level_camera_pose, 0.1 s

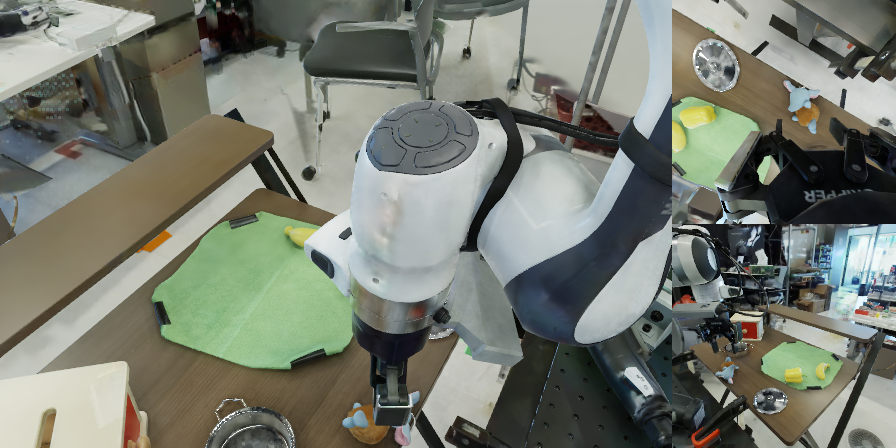R 50 528 360, -1 99 14, 0 14 -99, 69. Camera 620, 0 64 77, 100 0 0
R513632340499599514500514401069

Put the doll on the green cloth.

R509631335500598519502519402070
